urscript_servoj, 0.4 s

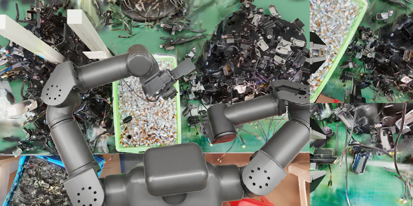R joints -75 -52 115 -146 104 -72 35, 180 -178 83, 16 8 -98, -98 -4 -17, 58. L joints -85 23 -85 -102 143 71 52, 306 -39 253, -7 -27 -96, -88 -44 19, 15. Camera 190 36 1321, 7 -1 -100, -8 -100 0
servoj([-1.3171, -0.9006, 2.0037, -2.5403, 1.8133, -1.2646, 0.6118]) # right
rq_move(116) # right
servoj([-1.4885, 0.4082, -1.4894, -1.7757, 2.4891, 1.2448, 0.9074]) # left
rq_move(219) # left

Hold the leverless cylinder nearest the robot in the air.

servoj([-1.3051, -0.8885, 2.0170, -2.5220, 1.8330, -1.2586, 0.6021]) # right
rq_move(114) # right
servoj([-1.4969, 0.4099, -1.4968, -1.7790, 2.4868, 1.2382, 0.8946]) # left
rq_move(255) # left
